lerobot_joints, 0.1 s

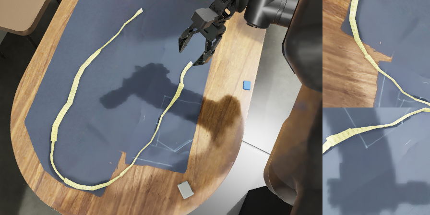R joints 20 -28 -4 -111 25 18 67, 326 -256 108, 26 49 -83, 93 -37 7, 61. L joints 53 47 24 -135 3 32 -46, 258 303 181, 34 -42 -84, -86 -51 -9, 65. Camera 169 224 951, 17 -31 -94, -88 -47 0
{"right_j1.pos": 19.8, "right_j2.pos": -27.5, "right_j3.pos": -4.4, "right_j4.pos": -110.8, "right_j5.pos": 25.0, "right_j6.pos": 18.3, "right_j7.pos": 67.3, "right_grip.pos": 65, "left_j1.pos": 52.8, "left_j2.pos": 47.3, "left_j3.pos": 24.3, "left_j4.pos": -135.5, "left_j5.pos": 3.0, "left_j6.pos": 31.7, "left_j7.pos": -45.6, "left_grip.pos": 68}

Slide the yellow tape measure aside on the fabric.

{"right_j1.pos": 16.5, "right_j2.pos": -28.6, "right_j3.pos": 1.8, "right_j4.pos": -110.0, "right_j5.pos": 28.3, "right_j6.pos": 18.9, "right_j7.pos": 69.0, "right_grip.pos": 59, "left_j1.pos": 51.0, "left_j2.pos": 52.3, "left_j3.pos": 22.2, "left_j4.pos": -135.0, "left_j5.pos": 2.2, "left_j6.pos": 32.3, "left_j7.pos": -47.5, "left_grip.pos": 62}
